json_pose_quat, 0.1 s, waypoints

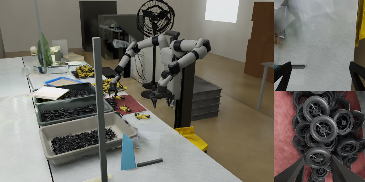R 453 -184 62, 15 14 -98, 95 -30 10, 38. L 308 487 243, -1 -2 -100, -100 1 1, 89. Camera 900 1706 829, -31 -89 -34, -94 33 0
{"right": {"position": [0.453, -0.184, 0.062], "rotation": [0.012, -0.798, -0.593, -0.101], "gripper": 0.038}, "left": {"position": [0.308, 0.487, 0.243], "rotation": [0.008, 0.705, -0.709, 0.003], "gripper": 0.089}}

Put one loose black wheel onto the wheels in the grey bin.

{"right": {"position": [0.453, -0.187, 0.112], "rotation": [0.009, -0.802, -0.589, -0.098], "gripper": 0.033}, "left": {"position": [0.308, 0.488, 0.243], "rotation": [0.012, 0.704, -0.710, 0.001]}}
